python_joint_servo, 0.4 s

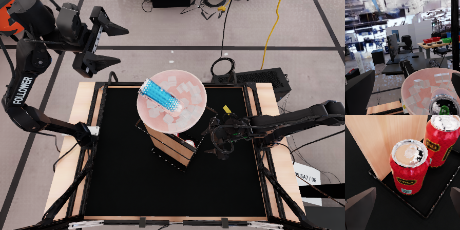R joints 6 63 35 -12 -1 0, -38 -134 148, -9 76 -64, 99 12 0, 77. L joints 39 77 113 -30 49 4, 87 142 600, -18 -98 7, -97 17 -16, 79. Camera -249 6 924, 41 1 -91, 1 -100 -1
right.servo_j([0.106, 1.102, 0.615, -0.217, -0.014, -0.002])
right.gripper.move(0.077)
left.servo_j([0.682, 1.343, 1.970, -0.521, 0.864, 0.077])
left.gripper.move(0.079)

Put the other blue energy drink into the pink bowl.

left.servo_j([0.676, 1.354, 1.917, -0.477, 0.833, 0.069])
left.gripper.move(0.080)
